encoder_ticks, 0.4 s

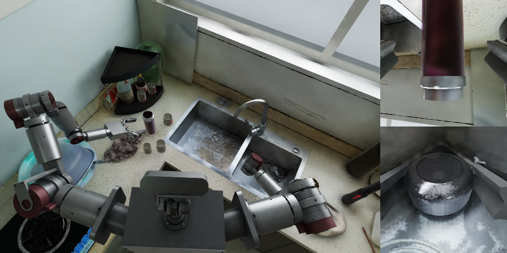R joints -85 70 69 -82 -26 93 109, 368 -594 -161, 24 -75 -62, -95 -31 0, 61. L joints -41 55 114 -118 79 60 -7, 496 240 119, 56 -65 -51, 76 65 1, 82. Camera -192 -30 1200, 54 0 -84, 4 -100 2
1076,2847,2829,1119,1757,3108,3286,61,1583,2676,3350,705,2944,2734,1963,82

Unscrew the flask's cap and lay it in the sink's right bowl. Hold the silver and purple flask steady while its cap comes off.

1080,2851,2830,1131,1757,3099,3288,53,1583,2676,3350,705,2944,2734,1963,83
